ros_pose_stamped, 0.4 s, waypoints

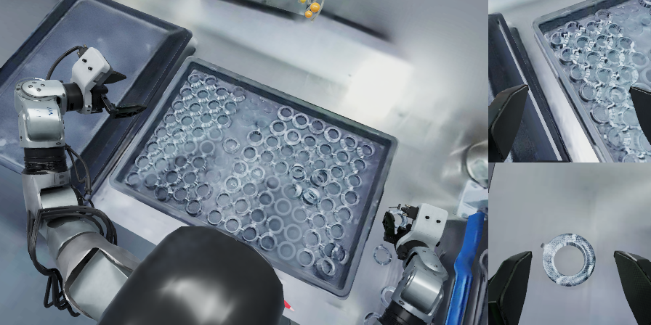R 364 -256 27, 68 11 -72, 14 -99 -2, 61. L 281 367 166, 72 -34 -60, -41 -91 2, 82. Camera 102 -3 710, 28 16 -94, 50 -87 0
right_pose: {position: {x: 0.3643, y: -0.2558, z: 0.0269}, orientation: {x: -0.926, y: -0.063, z: -0.370, w: 0.036}}
right_gripper: {position: 0.0609}
left_pose: {position: {x: 0.2815, y: 0.3667, z: 0.1663}, orientation: {x: 0.876, y: -0.185, z: 0.433, w: 0.101}}
left_gripper: {position: 0.0818}

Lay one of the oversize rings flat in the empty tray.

right_pose: {position: {x: 0.3649, y: -0.2545, z: 0.0098}, orientation: {x: -0.925, y: -0.070, z: -0.372, w: 0.038}}
right_gripper: {position: 0.0581}
left_pose: {position: {x: 0.2815, y: 0.3667, z: 0.1664}, orientation: {x: 0.876, y: -0.185, z: 0.434, w: 0.101}}
